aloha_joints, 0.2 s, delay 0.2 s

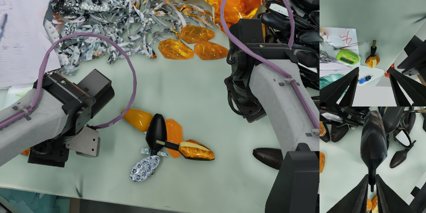R joints 10 99 70 -58 20 66, 324 -231 103, 12 -33 -94, -84 -53 8, 15. L joints -30 83 48 -66 -19 54, 183 190 80, 0 38 -93, -100 -7 -3, 64. Camera 4 -3 839, 36 -4 -93, 13 -99 9
[-0.518, 1.451, 0.841, -1.157, -0.340, 0.948, 0.72, 0.168, 1.727, 1.230, -1.012, 0.346, 1.153, 0.17]

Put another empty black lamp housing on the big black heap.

[-0.685, 1.471, 0.935, -1.194, -0.173, 0.649, 0.72, 0.129, 1.789, 1.322, -1.064, 0.408, 1.414, 0.00]
